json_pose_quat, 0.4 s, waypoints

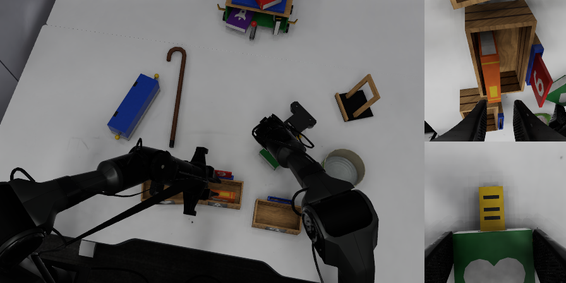R 440 -159 20, 33 -27 -91, -65 -76 -1, 60. L 264 5 104, 13 -51 -85, 99 1 15, 22. Camera 30 -37 944, 38 7 -92, 19 -98 0
{"right": {"position": [0.440, -0.159, 0.020], "rotation": [0.070, 0.915, -0.340, 0.205], "gripper": 0.060}, "left": {"position": [0.264, 0.005, 0.104], "rotation": [0.239, 0.691, 0.668, -0.136], "gripper": 0.022}}

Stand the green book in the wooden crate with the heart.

{"right": {"gripper": 0.019}, "left": {"position": [0.279, -0.024, 0.121], "rotation": [0.384, 0.744, 0.547, 0.015], "gripper": 0.027}}
